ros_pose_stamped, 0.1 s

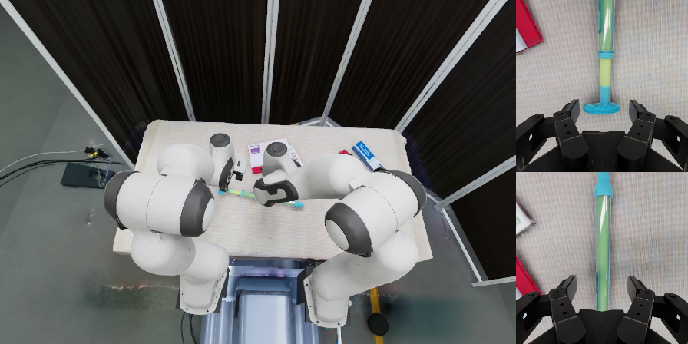R 350 4 112, 0 0 -100, -99 12 0, 62. L 372 196 112, 1 0 -100, -99 10 -1, 62. Camera -145 36 1195, 47 3 -88, 9 -100 2
right_pose: {position: {x: 0.3504, y: 0.0044, z: 0.1118}, orientation: {x: 0.665, y: -0.747, z: -0.001, w: 0.000}}
right_gripper: {position: 0.0617}
left_pose: {position: {x: 0.3720, y: 0.1963, z: 0.1115}, orientation: {x: -0.669, y: 0.743, z: -0.002, w: 0.005}}
left_gripper: {position: 0.0617}

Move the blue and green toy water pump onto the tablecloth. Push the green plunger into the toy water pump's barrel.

right_pose: {position: {x: 0.3503, y: -0.0001, z: 0.1140}, orientation: {x: 0.667, y: -0.745, z: 0.000, w: 0.003}}
right_gripper: {position: 0.0621}
left_pose: {position: {x: 0.3712, y: 0.1965, z: 0.1147}, orientation: {x: -0.669, y: 0.744, z: -0.001, w: 0.003}}
left_gripper: {position: 0.0621}
